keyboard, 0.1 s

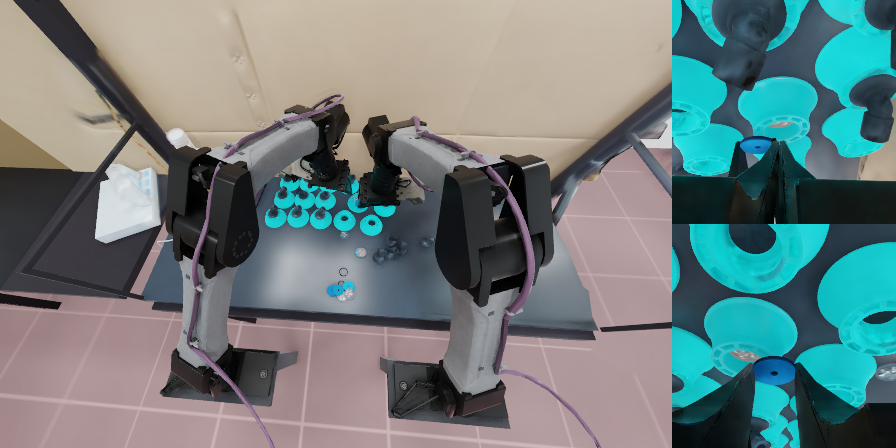R 59 545 352, -3 100 9, -6 8 -99, 23. L 14 526 375, 17 98 11, 23 -14 96, 0. Camera 587, -3 89 46, 100 3 0

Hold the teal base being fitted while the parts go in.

R> x4
